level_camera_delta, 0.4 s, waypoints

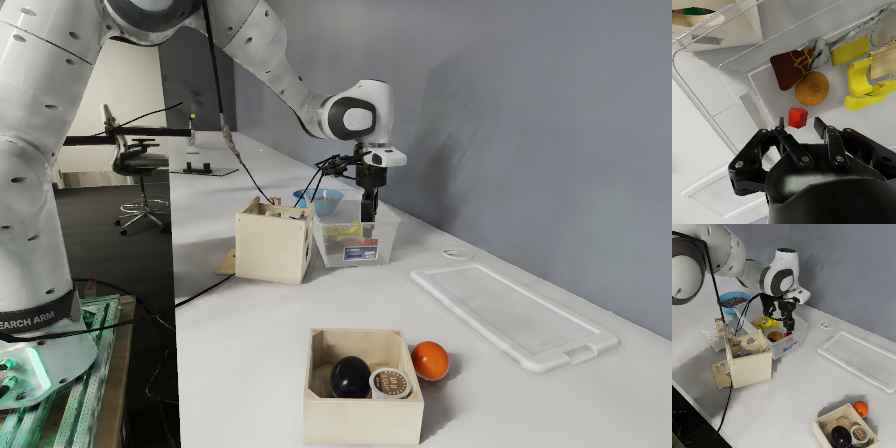R 92 299 846, 3 100 0, 20 0 98, 56. Camera 366, 1 32 95, 100 -3 0

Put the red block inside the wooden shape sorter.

R506542505501500499499
